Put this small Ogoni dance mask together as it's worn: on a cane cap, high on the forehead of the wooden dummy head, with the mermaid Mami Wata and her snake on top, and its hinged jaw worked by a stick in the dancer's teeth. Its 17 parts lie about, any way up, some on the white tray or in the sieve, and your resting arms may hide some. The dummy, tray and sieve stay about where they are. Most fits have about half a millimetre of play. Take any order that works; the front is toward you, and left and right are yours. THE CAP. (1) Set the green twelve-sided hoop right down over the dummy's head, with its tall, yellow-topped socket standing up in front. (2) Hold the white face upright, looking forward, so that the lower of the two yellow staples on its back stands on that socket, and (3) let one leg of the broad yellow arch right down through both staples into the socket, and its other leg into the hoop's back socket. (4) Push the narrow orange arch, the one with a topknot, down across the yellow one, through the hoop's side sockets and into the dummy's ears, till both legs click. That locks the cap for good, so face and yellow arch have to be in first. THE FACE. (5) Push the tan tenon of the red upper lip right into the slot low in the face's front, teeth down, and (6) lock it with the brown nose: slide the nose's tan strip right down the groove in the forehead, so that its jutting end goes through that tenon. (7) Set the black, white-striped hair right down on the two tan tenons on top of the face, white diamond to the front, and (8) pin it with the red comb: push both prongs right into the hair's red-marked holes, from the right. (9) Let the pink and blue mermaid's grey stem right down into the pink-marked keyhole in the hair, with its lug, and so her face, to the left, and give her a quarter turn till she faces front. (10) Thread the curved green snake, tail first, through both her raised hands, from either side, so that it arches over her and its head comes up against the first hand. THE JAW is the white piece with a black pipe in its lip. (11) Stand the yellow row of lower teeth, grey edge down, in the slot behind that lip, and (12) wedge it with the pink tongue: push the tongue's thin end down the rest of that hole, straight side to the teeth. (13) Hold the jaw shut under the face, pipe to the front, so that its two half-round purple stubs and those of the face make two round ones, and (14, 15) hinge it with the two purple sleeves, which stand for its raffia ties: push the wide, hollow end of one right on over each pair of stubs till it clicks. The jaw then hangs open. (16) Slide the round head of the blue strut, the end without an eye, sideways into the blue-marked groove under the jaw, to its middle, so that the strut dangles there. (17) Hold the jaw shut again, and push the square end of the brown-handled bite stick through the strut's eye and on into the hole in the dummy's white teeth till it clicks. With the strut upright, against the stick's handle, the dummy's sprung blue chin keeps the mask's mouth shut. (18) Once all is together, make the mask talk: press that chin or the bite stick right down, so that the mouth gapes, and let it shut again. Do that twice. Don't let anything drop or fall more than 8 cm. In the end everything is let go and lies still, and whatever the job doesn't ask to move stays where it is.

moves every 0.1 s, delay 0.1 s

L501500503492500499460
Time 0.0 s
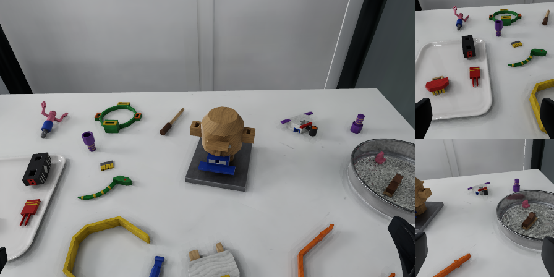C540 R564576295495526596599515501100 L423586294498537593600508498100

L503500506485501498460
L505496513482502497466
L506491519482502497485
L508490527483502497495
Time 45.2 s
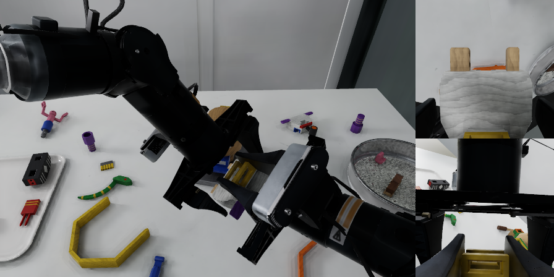C540 R507572311427518566556461573033 L513578318554584508559456568092

L480473499503499499500
L473467500506498498500
L475474500506497498500
L470482497508496498500
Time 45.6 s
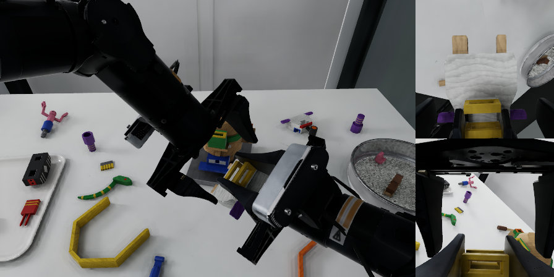C540 R507572311427518566556461573033 L508567317557581513556450566092

L465486493511494497500
L466488493512494497500
L469487495515491495500
L470488495518489493500
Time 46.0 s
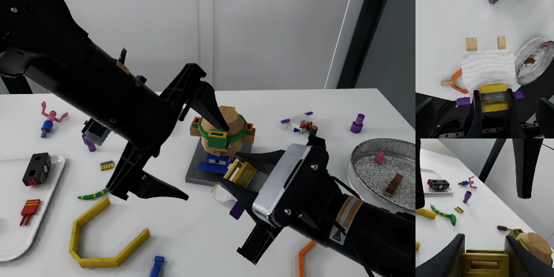C540 R507572311427518566556461573033 L498561313560576525550441563092

R500500500494501506490 L471490495520488492500
R500499501488502511490 L473491496521488492500
R500499502484503515490 L476491496522489491500
R499498503483503517490 L478491496522490491500
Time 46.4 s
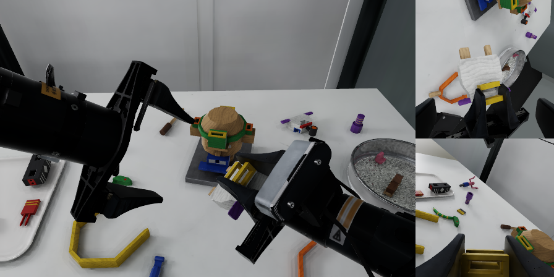C540 R507572311427518566560470575033 L490558310562564545537425555092

R498497504483503517490 L480492497522490490500
R498496505483502517490 L481491497522490489500
R497496505483502517490 L482491497522491488500
R496497505482502517490 L484491497521492488500
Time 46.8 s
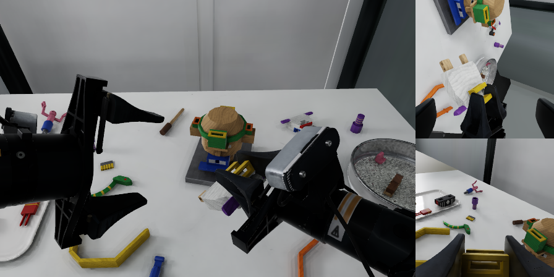C540 R505569312425516565566500575033 L482555307562541567520409537092

R496497505482502517490 L486491497521493489500
R495497505482502516490 L487491497521494490500
R495496505482502516490 L488493499520494491500
R494496505482502516490 L490494499519494491500
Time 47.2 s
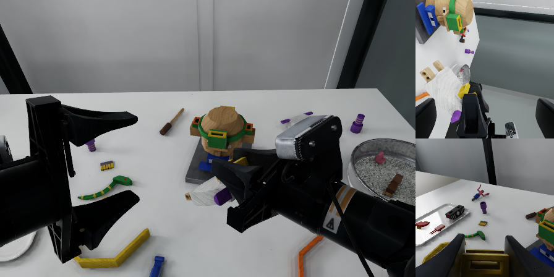C540 R504566313425514564565528570033 L479553305562518577507402517092

R493496504483501517490 L494495500513496494500
R492495504483501517490 L497496501508498497500
R491494504483501517490 L498499501503499500500
R490492503483500517490 L500502500
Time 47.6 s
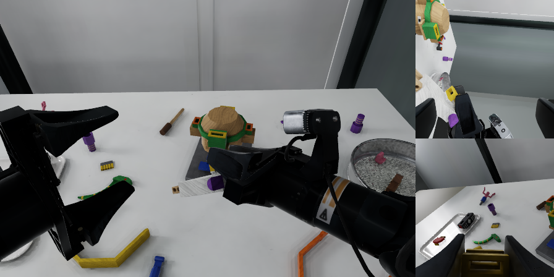C540 R503564315424513564561550562033 L477550305560505580501400506092

R489492503483500517490 L500504500
R489493503483500517490 L500504501
R488493502483500517490 L499503501
R487492502483500517490
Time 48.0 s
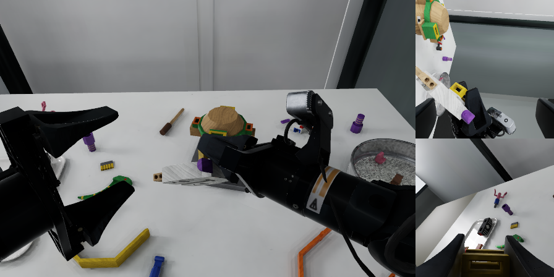C540 R499560316422509562548574548033 L477550304560505580501400506092

R486491502483500518490
R486490503483501518490
R486490503483501518490
R486489502483501518490
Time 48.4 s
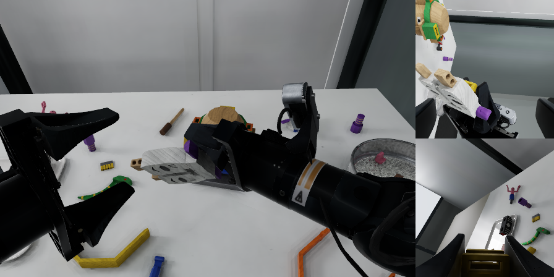C540 R495555317421505561532589533033 L477550304560505580502400505092

R490493502488501512490
R491494501489501511490
R491495501489501511490
R491495501489501511490
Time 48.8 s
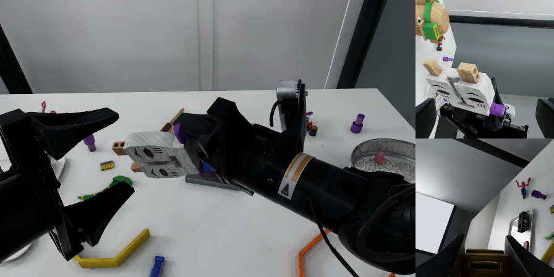C540 R492552317421503561519596520033 L477550304560505580502400505092

R492495501488501512490
R492495501488501512490
R492495500488501512490
R493496500486502513490
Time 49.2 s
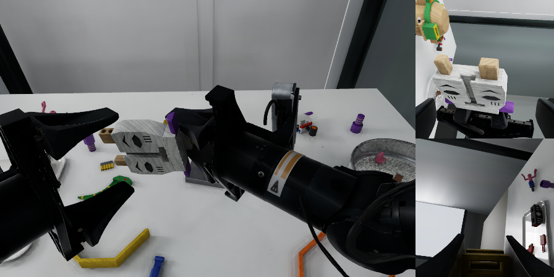C540 R490551317421501562508599509033 L477550305560505580502400505092

R494497500484502514490
R496498500488501510490
R498499501493501506490
R499500501497501502490
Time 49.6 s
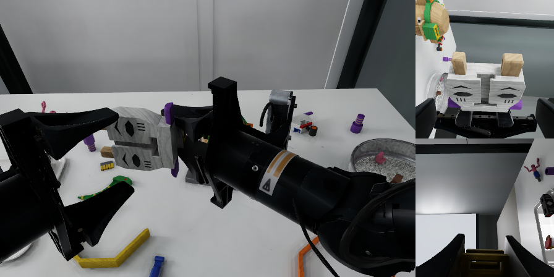C540 R489549318422500563496600495033 L477550305560505580502400505092

hold
hold
hold
hold
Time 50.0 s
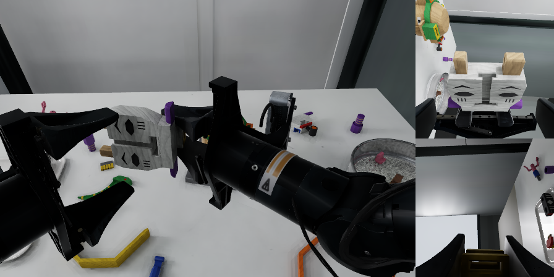C540 R489549318423500563495600494033 L477550305560505580502400505092

hold
hold
hold
L507500507501499501500
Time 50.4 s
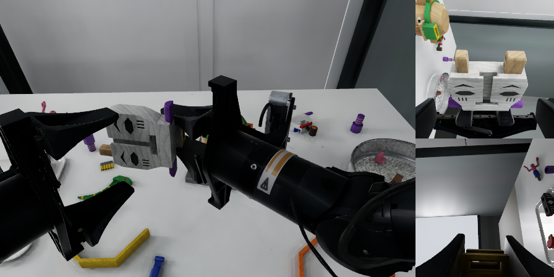C540 R489549318423500564494600493033 L477550305560505580502400505092

L512499512
L514497514501499501500
L513493513
L511494512
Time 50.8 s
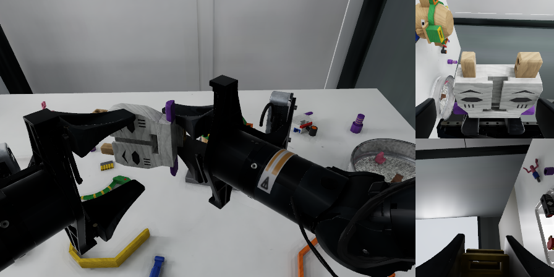C540 R490550319424500565494599492033 L480553308559508580505400506092

R497499496 L509494511
R495499495502497499490 L509493510
R494499493502497499490 L509493510
R493499491502496498490 L508494509
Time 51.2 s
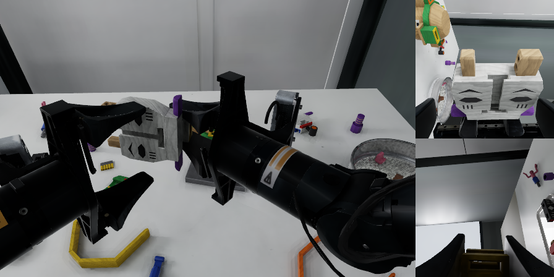C540 R491549321426500567492599491033 L482552310559507581505400505092

R492499490503495498490 L508494509
R490499489504495497490 L508495509
R489499488504494497490 L506495507
R488499486505494497490 L505495505
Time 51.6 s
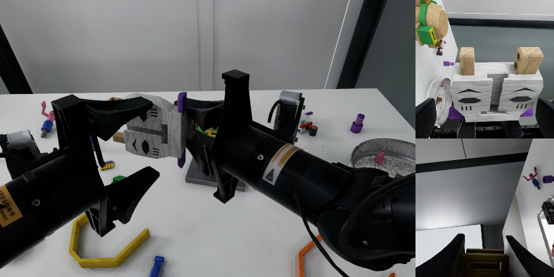C540 R493550322427500569490599489033 L484552312559506581504400505092

R487499486505493497490 L504495503
R487498486505493496490 L504495503
R488498486505493496490 L504495503
R488499486505493496490 L504495503
R488499486505494496490 L504495503
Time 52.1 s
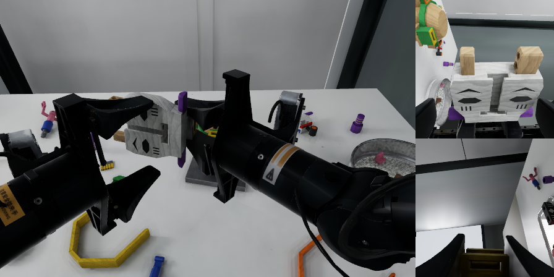C540 R493550323427500569490599489033 L484552313559506581504400505092

R488498486505494496490 L504495503
R487498485505494496490 L504495503501500500460
R487499485505493496490 L504495503501500500460
R488497485505493497490 L504498502500500501460
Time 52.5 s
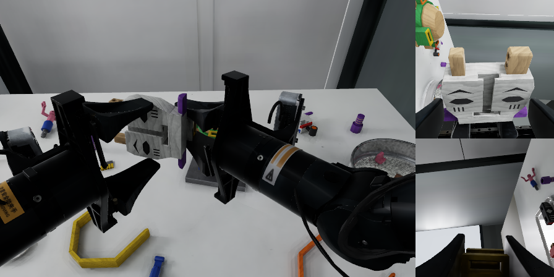C540 R493550323428501569491599489034 L484552313558506581505400504059

R488497485505493497490 L504498502499500500460
R488499485505493497490 L504494502500500498460
R489502486504494496490 L504490502501500497468
R489502486504494496490 L504490502501500497468
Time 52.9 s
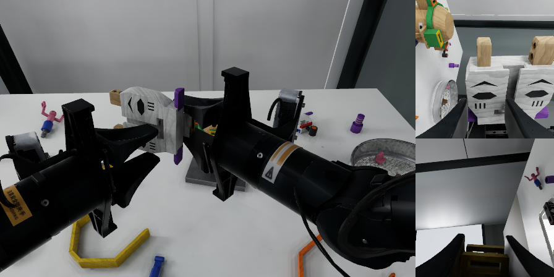C540 R492549322427499569490599490033 L484555313558509581507400506033

R489502486504494496490 L504490502501500497468
R489502486504494496490 L504490502501500497490
R489502486504494496490 L504490502501500497490
R489502486504494496490 L504490502501500497490
R489502486504494496490 L504490502501500497490
R489502486504494496490 L504490502501500497490
R489502486504494496490 L504490502501500497490
R489502486504494496490 L504490502501500497490
R489502486504494496490 L504490502
R489502486504494496490 L501495501501500499540
R489502486504494496490 L499500500500500500540
R489502486503494496490 L495496494500500499540
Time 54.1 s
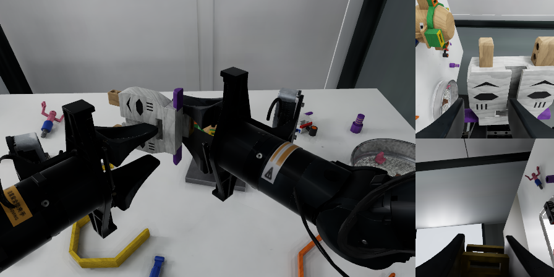C540 R491548321426498567490599492033 L483556313558511581508401508059

R493505490501496497490 L491487488502500498531
R494507491500496496490 L487484485505500499516
R497509494500497496490 L485483484508501501506
R501511499498500496490 L488483488515502505500
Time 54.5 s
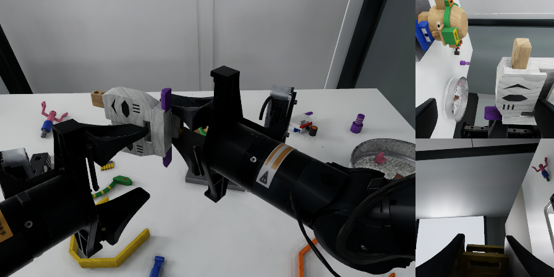C540 R488546317422496562491600496033 L480559308559515580513401509090

R505511503497502497490 L490482491520503507500
R507509506497503498490 L493483493523504509500
R507506506497503500490 L495482493525505511500
R505497506499503503490 L495488493524505513500
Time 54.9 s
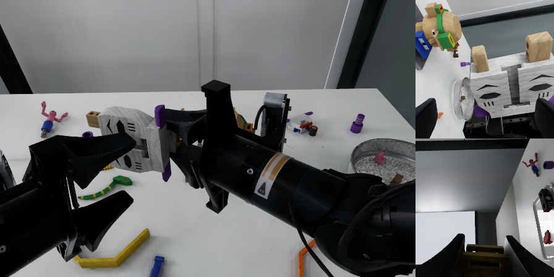C540 R488552316421504562499600492033 L477556305562505579524404488090

R503489505501502505490 L495497492522504515500
R501488504501501505490 L495500493522504515500
R500490503501501504490 L496501494521504516500
R499491502501500503490 L496502495521504516500
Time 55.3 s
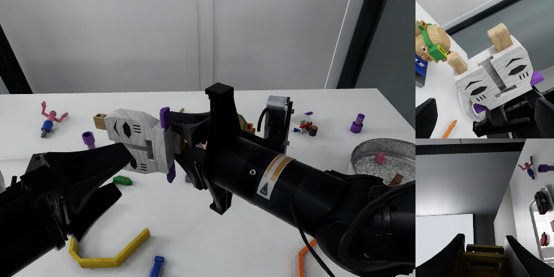C540 R489551317422503563497600492033 L476557303565500576537413468090

R499493501 L497504495520504517500
R499495500 L498505496520504517460
R499497500 L498507496519504518460
L498509497518503518460
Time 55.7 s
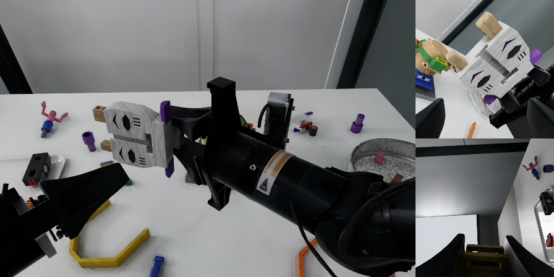C540 R489550318423501563495600493033 L475559301568496573550430449066

L498510497518503518479
L498511498517504519492
L497511499517504519500
L498513499516505520500
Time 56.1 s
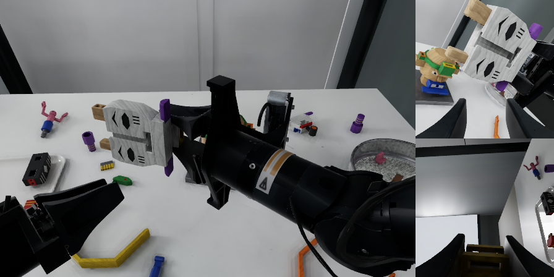C540 R489549318423500563494600493033 L474564300572498569561456434035

L497515498516505520500
L495515499515505520500
L495515499515505520500
R503502499493503502490 L494516499515505520500
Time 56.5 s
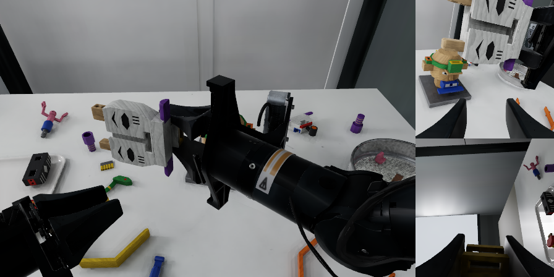C540 R489549318423500563494600493033 L472569300576503565565479427035

R505503498486505503490 L493516499514505521500
R508504497480506504490 L492516499514505521500
R507506495477506505490 L492517499513505521500
R507507493476505505490 L491517499513506521500
